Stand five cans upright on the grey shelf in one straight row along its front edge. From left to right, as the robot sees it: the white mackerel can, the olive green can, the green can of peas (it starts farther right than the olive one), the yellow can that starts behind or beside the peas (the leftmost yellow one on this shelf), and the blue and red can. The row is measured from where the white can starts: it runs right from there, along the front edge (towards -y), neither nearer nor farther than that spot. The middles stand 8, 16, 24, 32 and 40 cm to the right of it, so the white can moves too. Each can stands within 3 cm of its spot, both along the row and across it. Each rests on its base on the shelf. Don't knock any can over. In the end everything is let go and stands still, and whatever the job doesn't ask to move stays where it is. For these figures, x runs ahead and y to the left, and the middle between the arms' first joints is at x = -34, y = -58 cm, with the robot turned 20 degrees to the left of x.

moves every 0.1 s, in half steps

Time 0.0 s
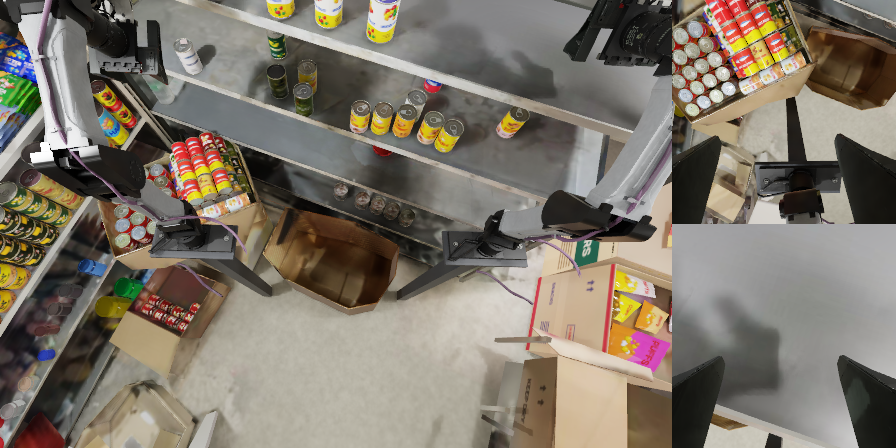C571 R621616380503553584600501496087 L399645384501588547600500497087

L496516516508500500500
L494530533515500500500
L493546543522500498500
L493548543529498498500
L493544537528498497500
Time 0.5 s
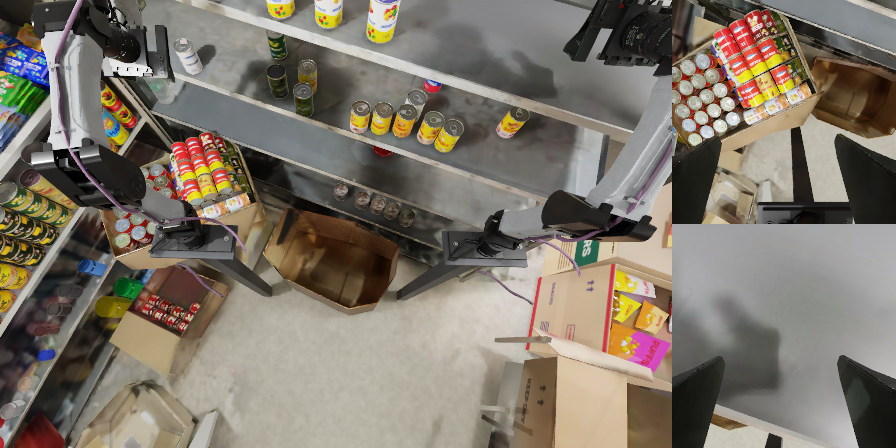C571 R621616380503553584600501496087 L397655395500581559600502497087

L493546537528500495500
L493548541529500494500
L495548536526500495500
L497550536528500495500
L495550541529500494500
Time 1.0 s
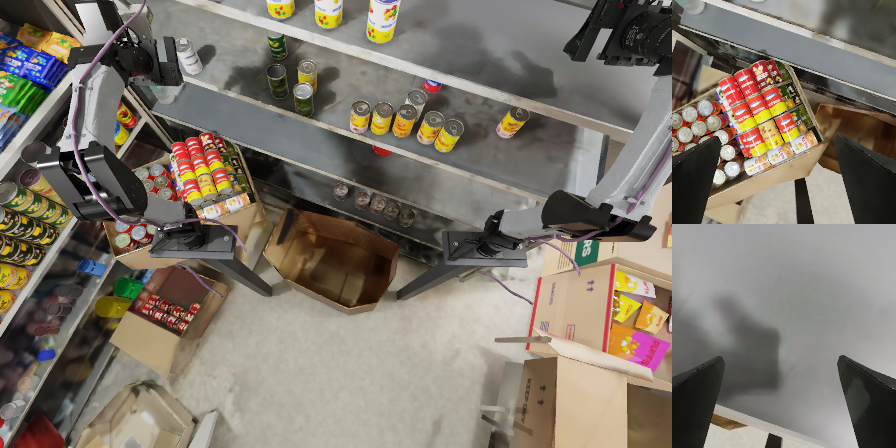C571 R621616380503553584600501496087 L395667406499566575600503498087

L494546533527500493500
L496552530527500493500
L495554536529500494500
L497550528526500495500
L495556528523500494500
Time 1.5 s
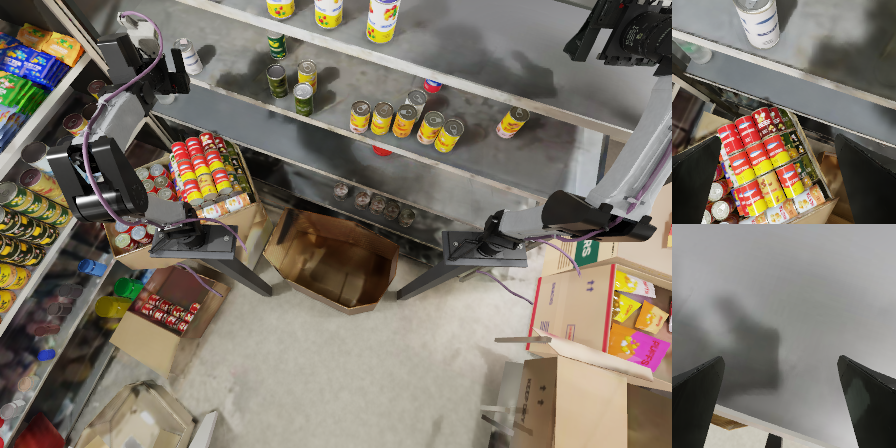C571 R621616380503553584600501496087 L393677416499546589600504499087

L493570535525500493500
L493572529519500493500
L495578528514500492500
L494568539519500495500
L492566539519500495500
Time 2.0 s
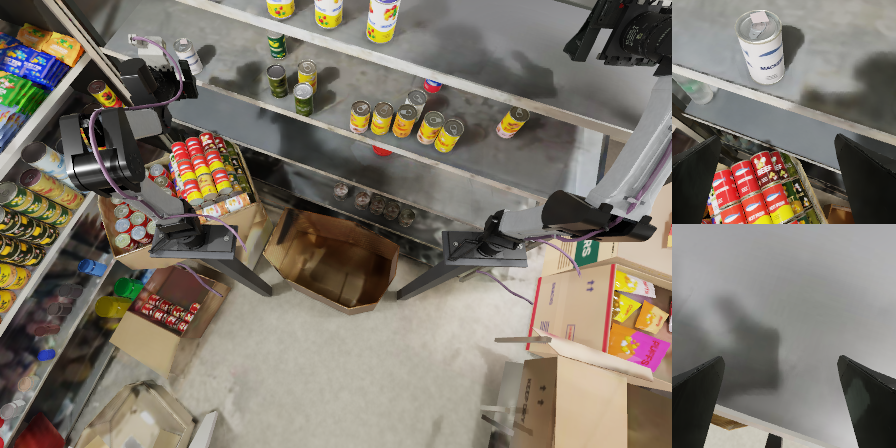C571 R621616380503553584600501496087 L391689426498525597600503501087

L491572542515500494500
L490562546513500494500
L490554546511502495500
L491534542512502497500
L490506546512502497500
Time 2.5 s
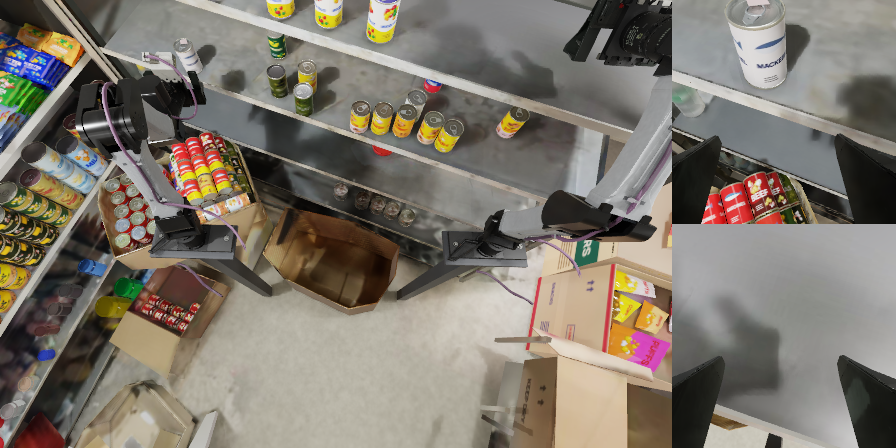C571 R621616380503553584600501496087 L390702433498518598600502502087

L490492546512502499500
L491486544510502499500
L493488537508502500500
L494490531508502498500
L493490529508502498500
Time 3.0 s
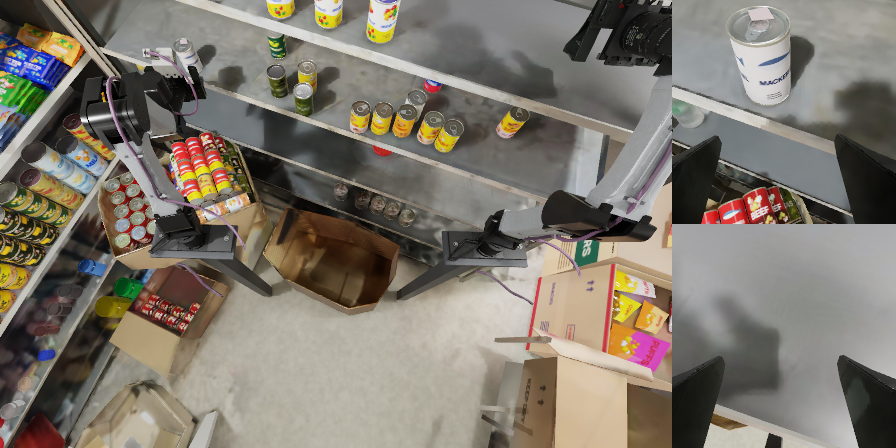C571 R621616380503553584600501496087 L389703439498515599600501502087

L493490529508502498500
L494490531508502500500
L495488528506502500500
L496488522
L498486517
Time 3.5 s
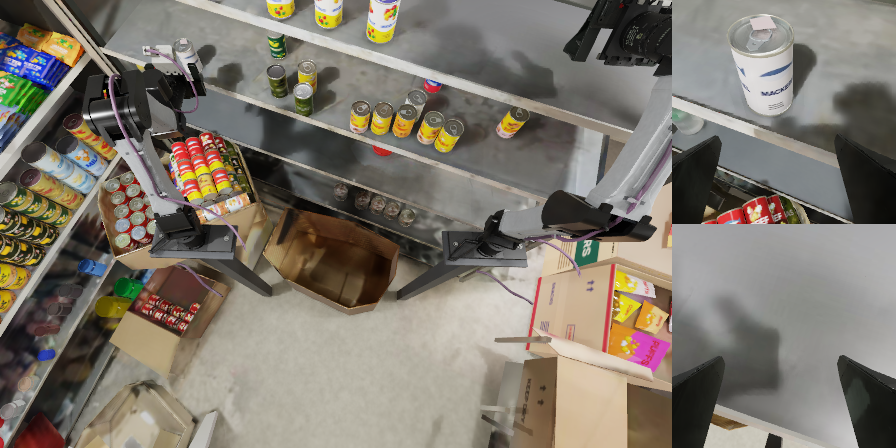C571 R621616380503553584600501496087 L388703442498513599600501502087

L497490513
L499492511
L499492511
L499492511
L498494509
L500498506
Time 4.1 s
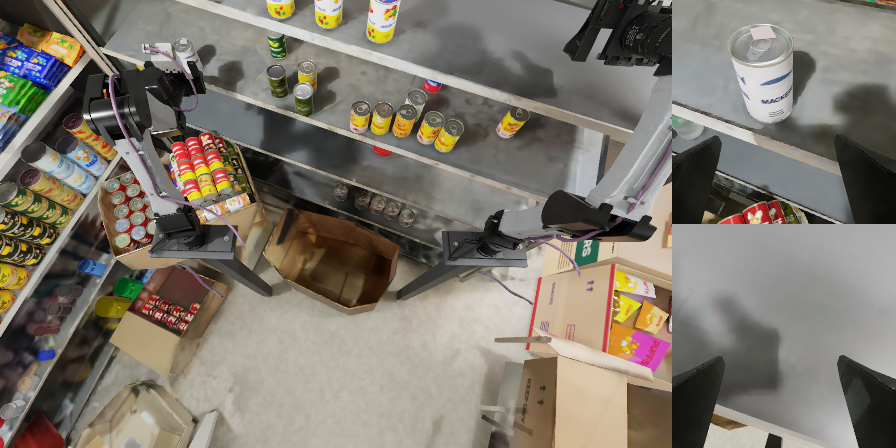C571 R621616380503554584600501496087 L388702444499512599600501501087

hold
hold
hold
hold
L492510525496492499500
L487520551489484499500
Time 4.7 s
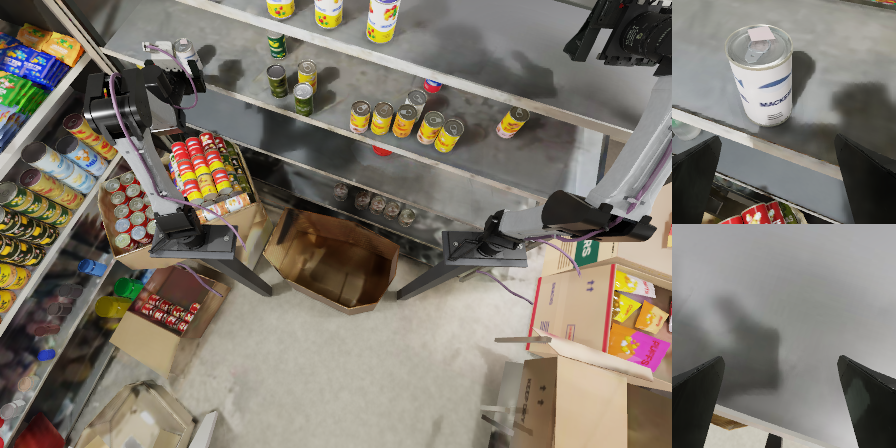C571 R621616380503554584600501496087 L388703445499513599600500501087

L484524571487478499500
L484518579490476501500
L492510560494482502500
L490506556499484502500
L490506555499486502500
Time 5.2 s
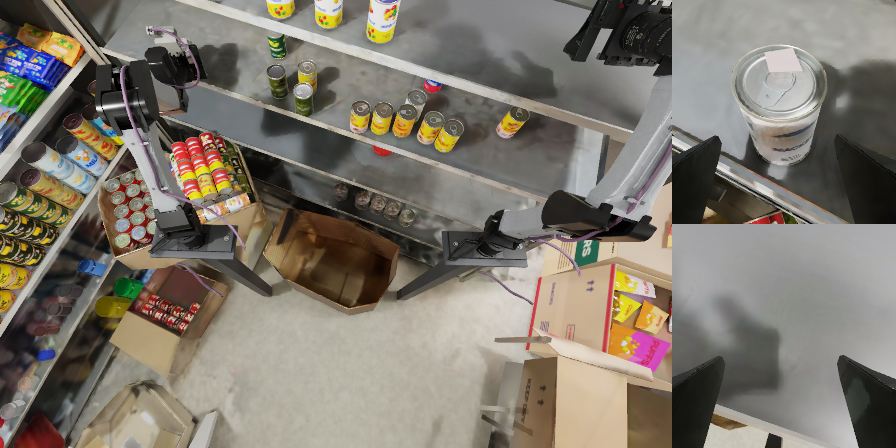C571 R621616380503554584600501496087 L384708460489521597599500511087

L498506544499490502500
L503504534498492501500
L504502530
L504500524
L508500512
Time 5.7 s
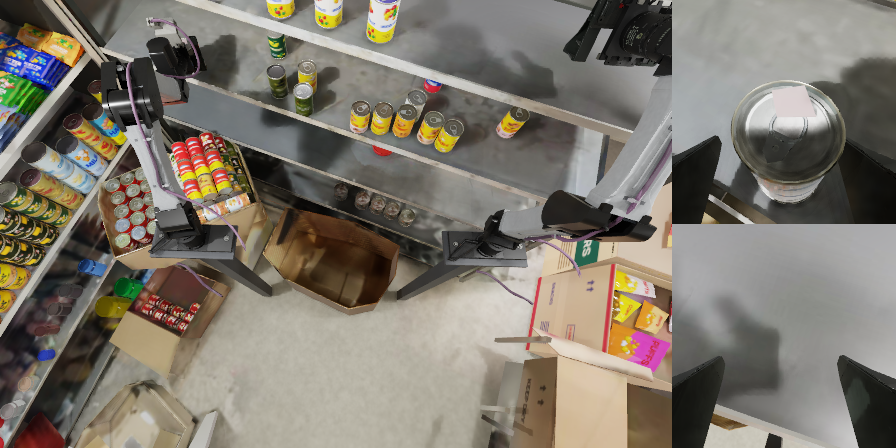C571 R621616380503554584600501496087 L382708467486522597599500514087

L511502503
L511502501
L511502501
L511502501
L511502501499498502460
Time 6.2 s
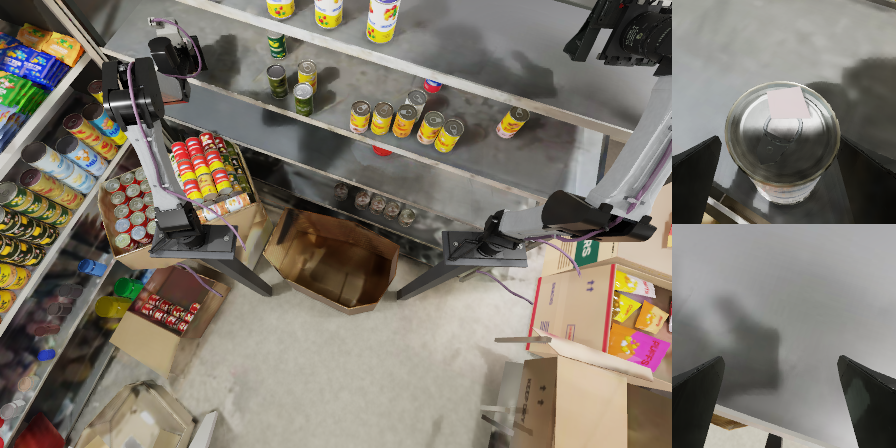C571 R621616380503554584600501496087 L383708467486522597599500515078

L504502501499498502460
L500502500501500502460
L498502501500500500460
L498502501500500500460
L498502501500500500460
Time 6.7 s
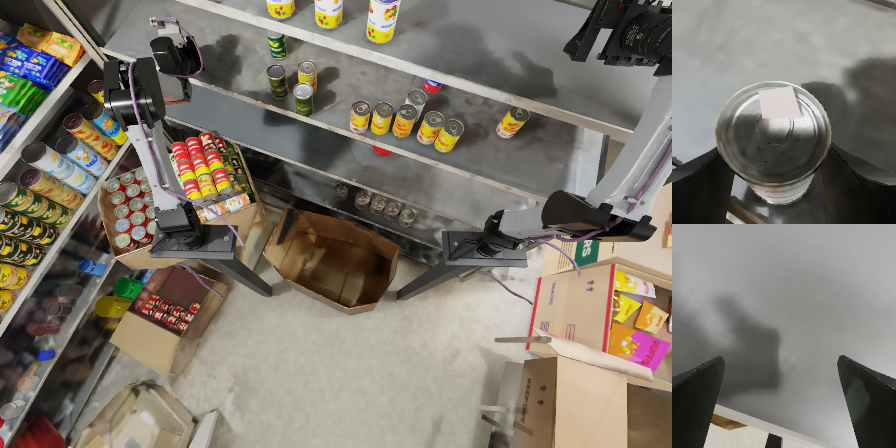C571 R621616380503554584600501496087 L384708467485522596599500515059

L498490501
L498478501
L498464501
L498450499
L499450496
L499452496
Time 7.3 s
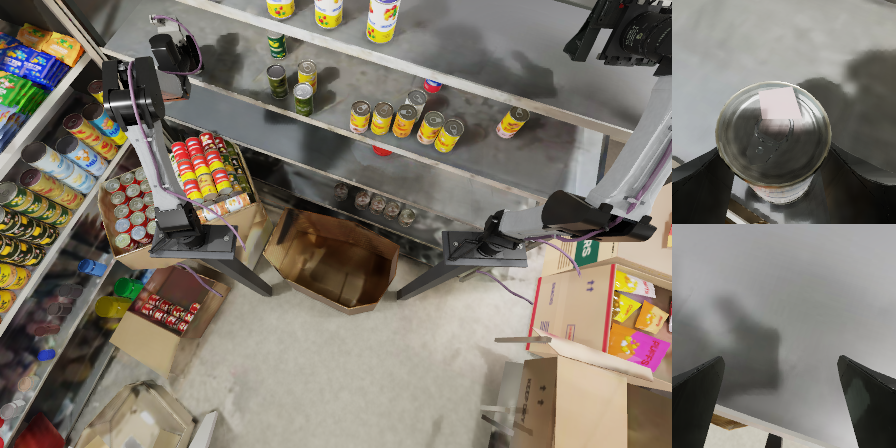C571 R621616380503554584600501496087 L383708467485525596599500515059

L498452499507500502490
L498452501507500502490
L500452500507500502490
L498452501507500502490
L498454501509500502490
L499454502509500502490
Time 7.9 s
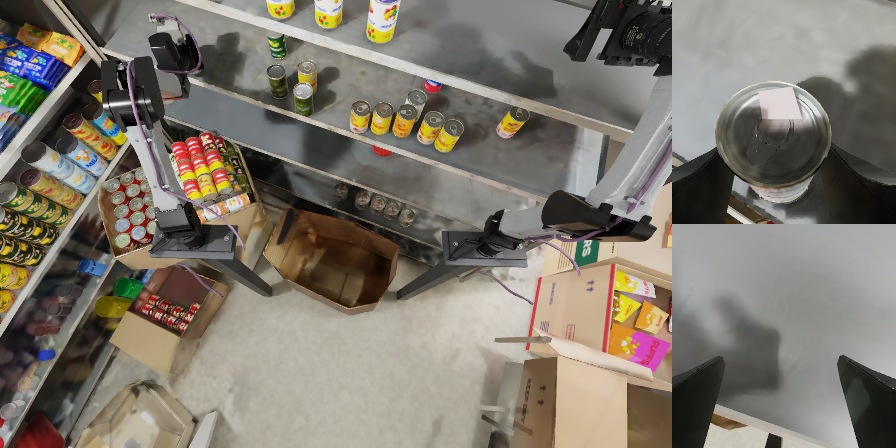C571 R621616380503554584600501496087 L383707467485526595599500515059

L499460502509500502490
L500472500507500502490
L500492500
L499504498
L499508498
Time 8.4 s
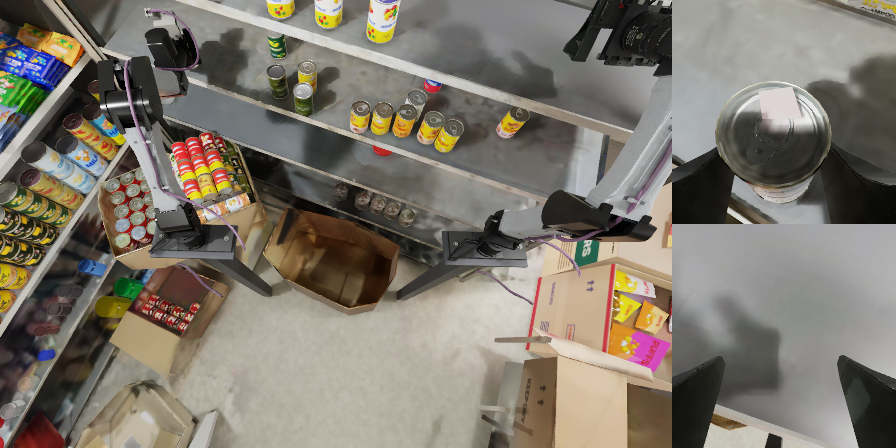C571 R621616380503554584600501496087 L383702467485522596599501515059

L500506500
L500504500
L500504500
L500504500
L500504500
L500504500
L500506500
L500506500
L528504490498502499490
L557502480
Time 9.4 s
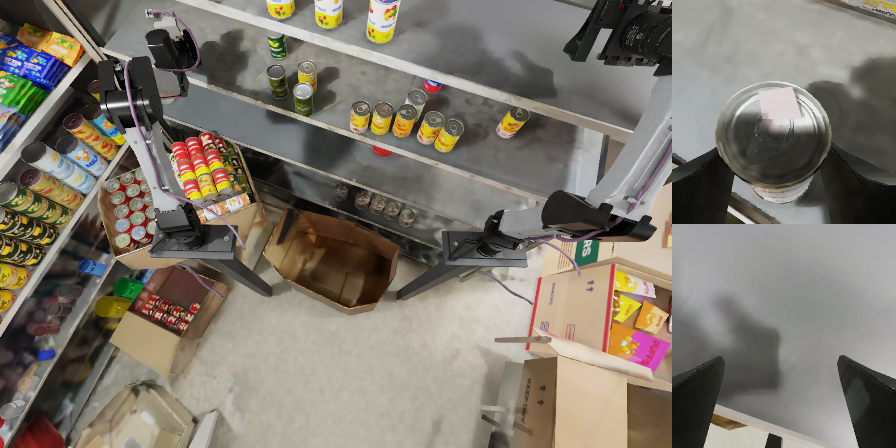C571 R621616380503554584600501496087 L384704466485523596599501516059

L579498477499504498490
L582478482504506499490
L565466487508504498490
L542466488508500498490
L525482491506496498490
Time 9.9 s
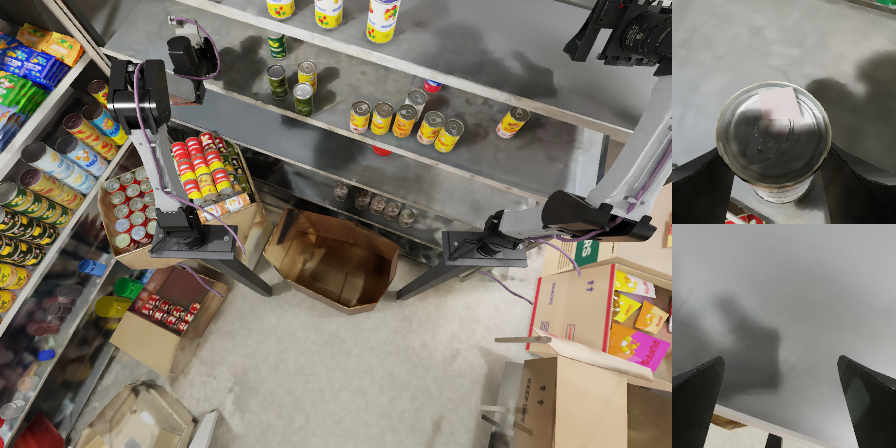C571 R621616380503554584600501496087 L398704462489524597599502511059

L515498494
L512506497
L510510497
L512516497
L512526497
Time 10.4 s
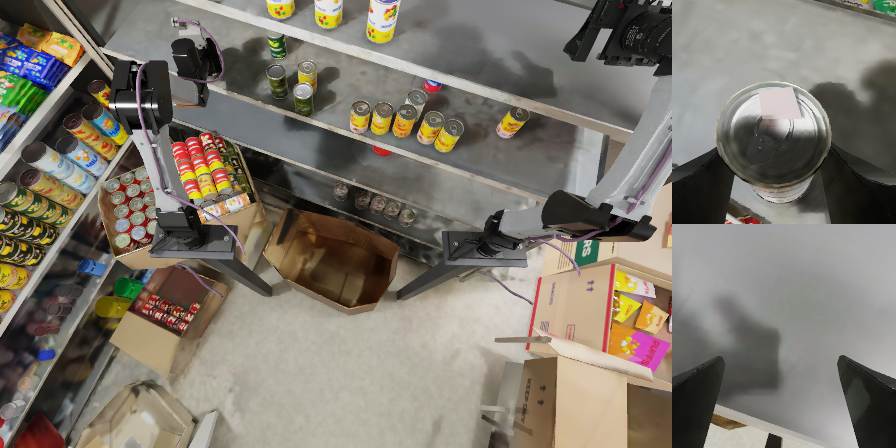C571 R621616380503554584600501496087 L400703462487520597599503512059

L510532497
L507538496495500495490
L505540496493500496490
L505542496493500496490
L505540496493500496490
L505542496493500496490
L505542496493500496490
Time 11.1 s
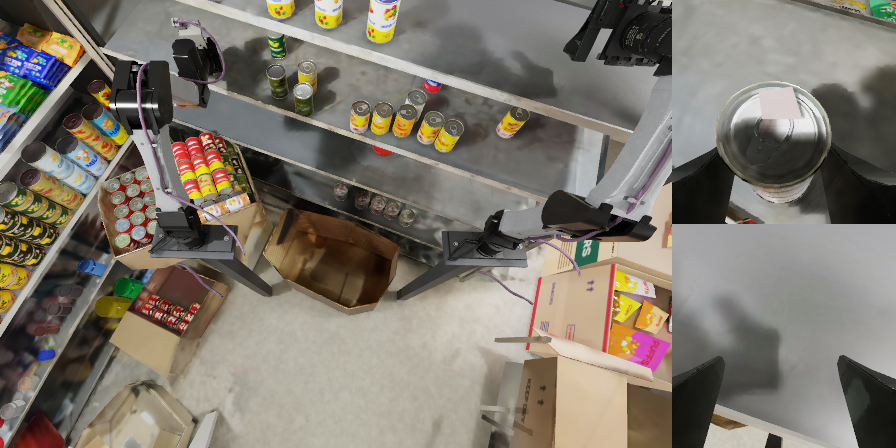C571 R621616380503554584600501496087 L401703462487519597599502512059

L505542496493500496490
L505536496493500496490
L503520497
L504506499
hold
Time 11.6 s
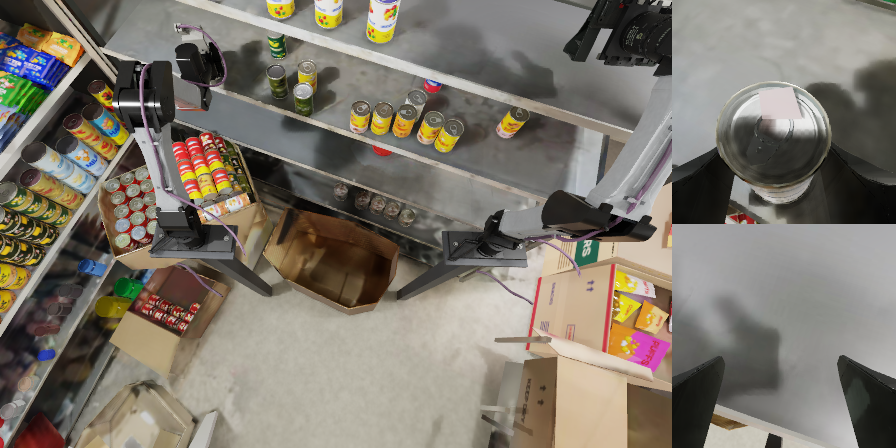C571 R621616380503554584600501496087 L401708461487522597599501513059

hold
hold
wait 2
L500500500500502500514
L500500500500502500513
L500500500500502500512
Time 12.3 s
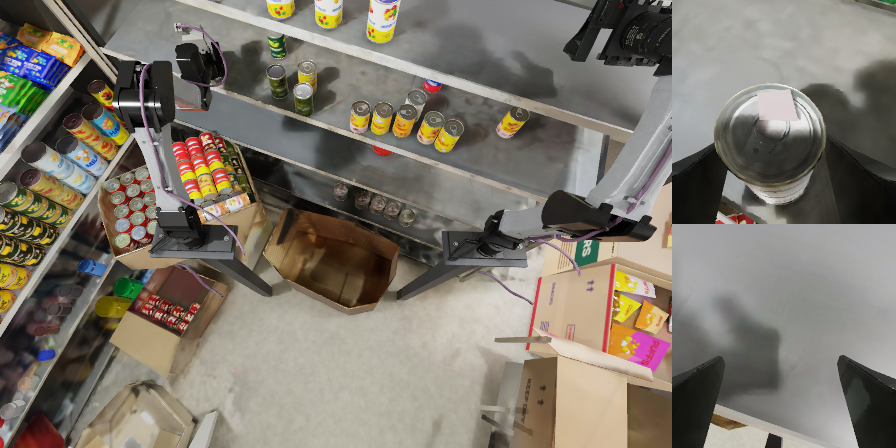C571 R621616380503554584600501496087 L401707461488522597599501513071

hold
hold
hold
L501496475
L505492451
L509482427
